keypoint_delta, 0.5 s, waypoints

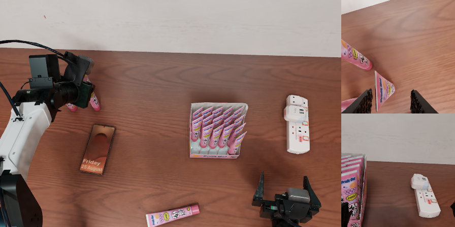R 270 682 157, 16 6 98, 98 -15 -15, 96. L -250 708 439, 24 75 62, 92 3 -38, 33. Camera 878, 0 90 44, 100 0 0

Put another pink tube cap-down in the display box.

R500500500500500500500500500 L493496506503497503494496505
